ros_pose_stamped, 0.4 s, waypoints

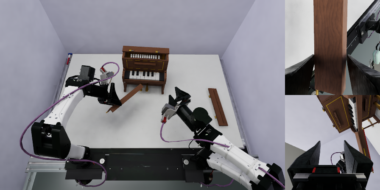R 269 -132 272, 81 58 1, -26 38 -88, 54. L 253 142 198, 15 -79 -60, -36 -61 71, 55. Camera -159 19 971, 51 -1 -86, 1 -100 1
right_pose: {position: {x: 0.2689, y: -0.1317, z: 0.2718}, orientation: {x: -0.530, y: 0.463, z: -0.164, w: 0.691}}
right_gripper: {position: 0.0538}
left_pose: {position: {x: 0.2529, y: 0.1423, z: 0.1976}, orientation: {x: 0.884, y: -0.134, z: 0.148, w: 0.423}}
left_gripper: {position: 0.0546}

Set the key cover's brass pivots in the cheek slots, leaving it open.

right_pose: {position: {x: 0.2654, y: -0.1068, z: 0.2733}, orientation: {x: -0.592, y: 0.337, z: -0.201, w: 0.704}}
right_gripper: {position: 0.0546}
left_pose: {position: {x: 0.2768, y: 0.0713, z: 0.2481}, orientation: {x: 0.815, y: -0.168, z: 0.121, w: 0.542}}
left_gripper: {position: 0.0136}
